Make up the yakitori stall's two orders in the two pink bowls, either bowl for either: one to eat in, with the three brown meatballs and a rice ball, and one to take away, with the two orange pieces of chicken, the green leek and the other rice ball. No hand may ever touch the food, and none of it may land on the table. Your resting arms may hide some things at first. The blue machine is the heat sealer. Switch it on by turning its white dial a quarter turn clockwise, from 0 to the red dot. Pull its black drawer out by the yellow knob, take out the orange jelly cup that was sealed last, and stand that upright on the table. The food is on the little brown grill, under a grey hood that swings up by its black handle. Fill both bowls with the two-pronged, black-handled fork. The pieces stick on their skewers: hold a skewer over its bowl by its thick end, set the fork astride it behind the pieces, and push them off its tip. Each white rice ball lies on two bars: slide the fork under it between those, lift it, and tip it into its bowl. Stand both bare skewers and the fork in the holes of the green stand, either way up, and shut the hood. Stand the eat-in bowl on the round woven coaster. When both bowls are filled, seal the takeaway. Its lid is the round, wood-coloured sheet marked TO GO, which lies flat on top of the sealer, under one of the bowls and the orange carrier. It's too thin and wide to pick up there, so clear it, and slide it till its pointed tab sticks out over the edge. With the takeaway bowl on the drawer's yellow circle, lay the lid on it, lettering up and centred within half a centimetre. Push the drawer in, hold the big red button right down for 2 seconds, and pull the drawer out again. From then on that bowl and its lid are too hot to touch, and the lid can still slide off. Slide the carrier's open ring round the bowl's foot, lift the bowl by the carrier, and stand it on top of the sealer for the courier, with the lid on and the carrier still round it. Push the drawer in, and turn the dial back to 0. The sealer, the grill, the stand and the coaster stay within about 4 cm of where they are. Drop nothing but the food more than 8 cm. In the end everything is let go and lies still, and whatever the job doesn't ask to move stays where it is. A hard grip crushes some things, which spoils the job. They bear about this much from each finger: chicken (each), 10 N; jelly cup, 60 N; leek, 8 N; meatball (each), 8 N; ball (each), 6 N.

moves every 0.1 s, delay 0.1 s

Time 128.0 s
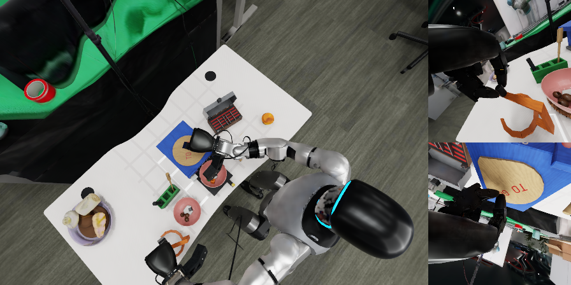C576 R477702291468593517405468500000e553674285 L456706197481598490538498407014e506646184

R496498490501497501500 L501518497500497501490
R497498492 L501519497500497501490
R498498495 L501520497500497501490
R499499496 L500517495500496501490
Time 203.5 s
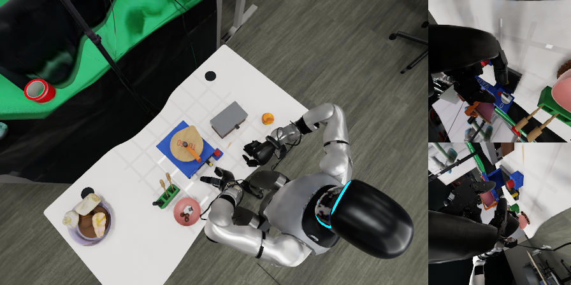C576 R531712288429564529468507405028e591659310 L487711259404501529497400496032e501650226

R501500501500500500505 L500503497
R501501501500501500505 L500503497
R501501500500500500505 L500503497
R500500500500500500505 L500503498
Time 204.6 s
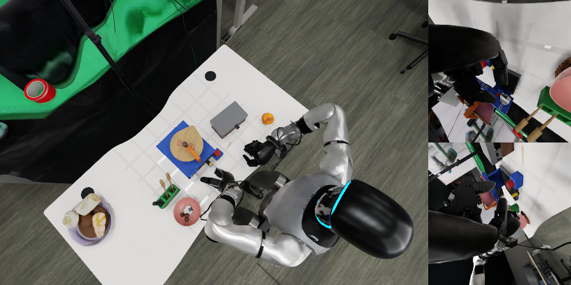C576 R531712288429564529469507405028e592659310 L486712259405501531498400498032e501651227

R500500500500500500505 L475500508500492500500
R500500500500500500505 L476499507501495500500
R500500500500500500505 L485498504501498500469
R500500500500500500505 L492498502501499500469
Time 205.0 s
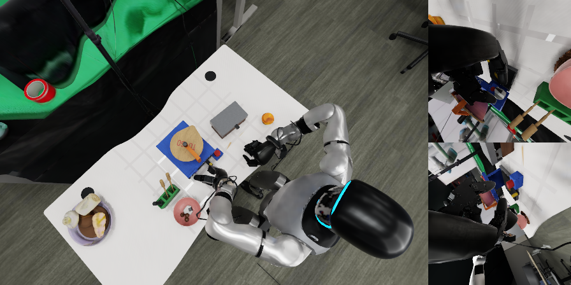C576 R531712288429564529469507405028e592659310 L479713261403502524498400499022e502651228

R500500500500500500505 L497498501501499500481
R500500500500500500505 L498499501501499500494
R500500500500500500505 L498499501501499500494
R500500500500500500505 L498499500501499500494
R500500500500500500505 L498499500506499495494
R500500500500500500505 L499499500511499489494
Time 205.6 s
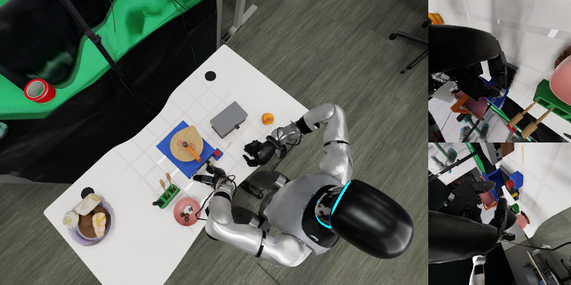C576 R531712288429564529469507405028e592659310 L478712261403502524498400497009e501651226

R500500500500500500505 L499499501518499483494
R500500500500500500505 L499499501521498479494
R500500500500500500505 L499499501523498477494
R500500500500500500505 L500499501524499476494
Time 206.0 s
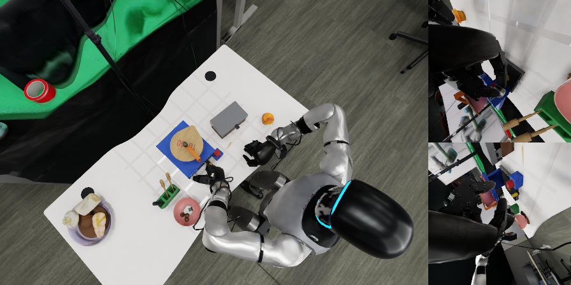C576 R531712288429564529469507405028e592659310 L478712261404516524478405477009e499650219

R500500500500500500505 L499499501524499476494
R500500500500500500505 L499499501524499476494
R500500500500500500505 L499500501524499476494
R500500500500500500505 L499499501524498475494
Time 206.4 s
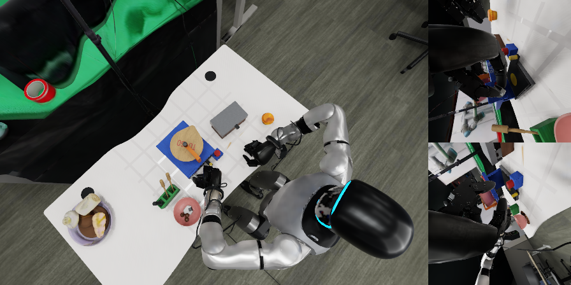C576 R531712288429564529469507405028e592659310 L479712261413537533451430449010e499653208

L499500501523498475494
L499500501523498475494
L499500501523499475494
L499500501523499474494
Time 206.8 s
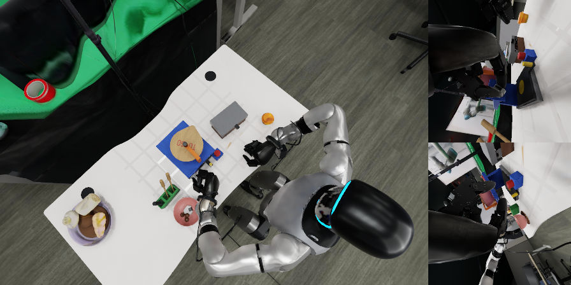C576 R531712288429564529469507405028e592659310 L479712261426549545435464433010e500658203

L498500501521499476494
L498500501519498477494
L498500501515498482494
L498500501511498485493
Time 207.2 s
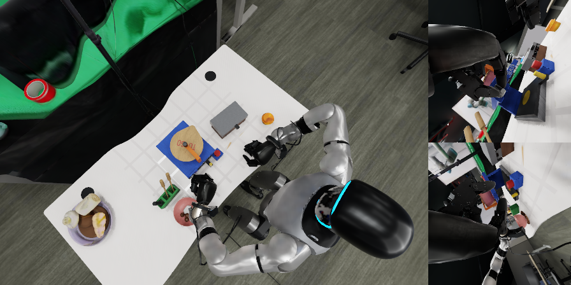C576 R531712288429564529469507405028e592659310 L479712261438554557430494429010e502663201

L499500501506498491493
L499501501503498495493
L499501501501498497524
L499501501500498498524
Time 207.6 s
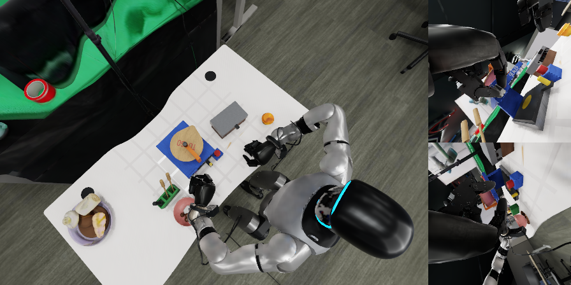C576 R531712288429564529469507405028e592659310 L479712261443555561430506429011e503666202

L499501501500498498517
L497498500501498499512
L497497500501499500509
L498497501501499500507
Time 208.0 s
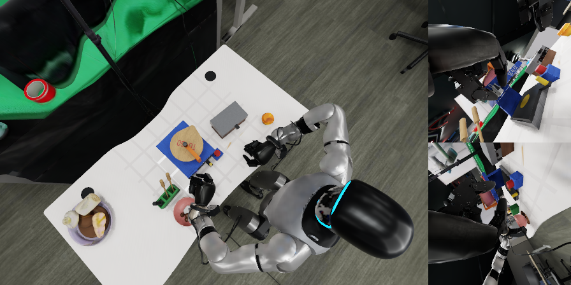C576 R531712288429564529469507405028e592659310 L479713261443556560431507428023e503666202

L499498500501500500506
L499499500500500500505
L499499500500500500505
hold
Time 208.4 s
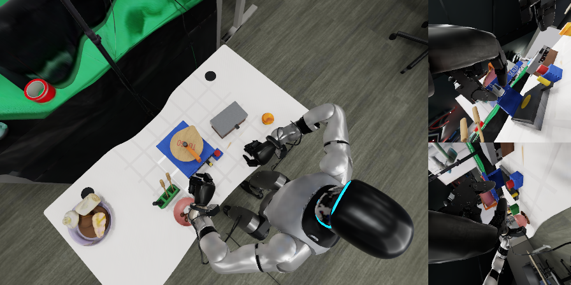C576 R531712288429564529469507405028e592659310 L479712261443556560431507428024e503666202

hold
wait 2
L507493493
L514486486
L522480479
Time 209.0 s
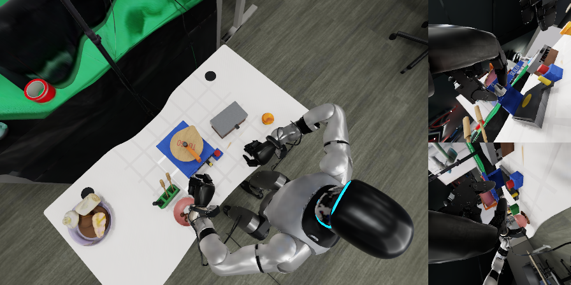C576 R531712288429564529469507405028e592659310 L479711259442556559432507427025e503664200

L527480476
L526484478501503499500
L524488483501503498500
L516495491
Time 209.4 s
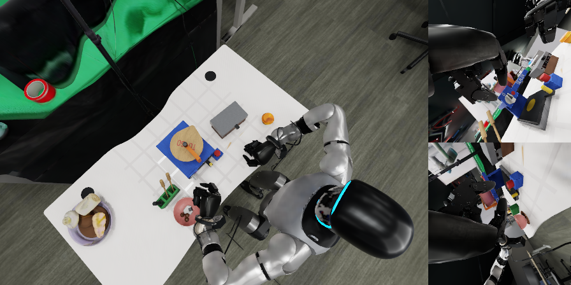C576 R531712288429564529469507405028e592659310 L484703251441555559432506427025e504657190

L510499496
L507503500
L505503499
L504503499
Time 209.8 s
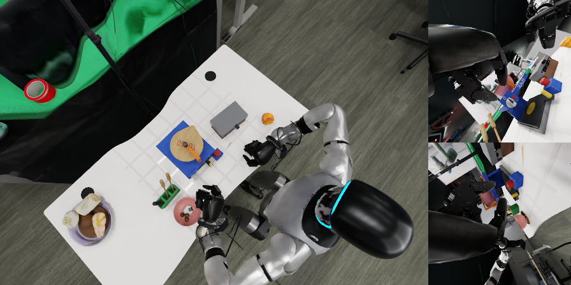C576 R531712288429564529469507405028e592659310 L486702249442555560431507428025e504655188

L505503499
L503503499
L502502499
hold
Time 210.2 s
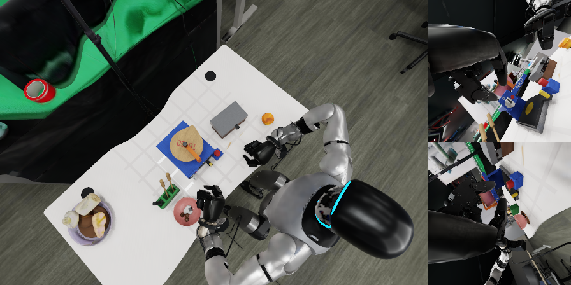C576 R531712288429564529469507405028e592659310 L487702249443556560431507428025e504655188

hold
hold
hold
hold
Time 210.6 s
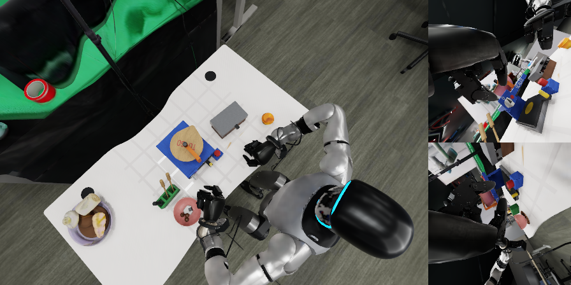C576 R531712288429564529469507405028e592659310 L488703249443556560431507428025e504655188

hold
hold
hold
hold
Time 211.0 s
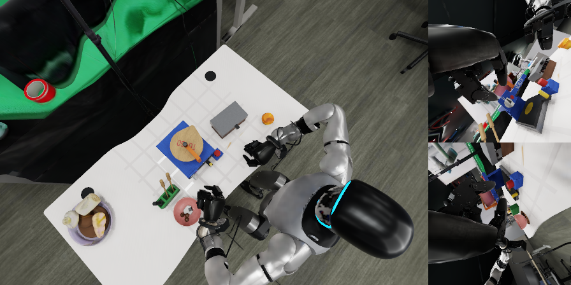C576 R531712288429564529469507405028e592659310 L488703249443556560431507428025e504655188

hold
hold
hold
hold
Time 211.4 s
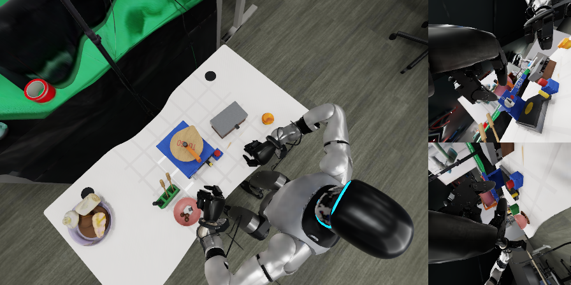C576 R531712288429564529469507405028e592659310 L488703249443556560431507428025e504655188

done
